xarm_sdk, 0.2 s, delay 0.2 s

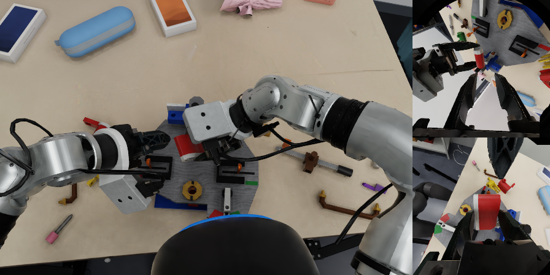R 293 13 179, 0 69 -73, 94 24 22, 41. L 286 72 218, 42 -59 -69, 9 78 -62, 32. Camera 37 23 696, 46 -5 -89, -11 -99 0
right.set_servo_cartesian([292.8, 12.5, 179.1, 162.9, -40.5, 115.6])
right.set_gripper_position(432)
left.set_servo_cartesian([285.9, 72.0, 217.7, -138.2, 22.5, -167.6])
left.set_gripper_position(340)

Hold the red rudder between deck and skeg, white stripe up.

right.set_servo_cartesian([297.2, 35.1, 190.6, 162.7, -46.4, 109.6])
right.set_gripper_position(0)
left.set_servo_cartesian([287.9, 70.0, 214.9, -138.3, 22.5, -167.6])
left.set_gripper_position(339)
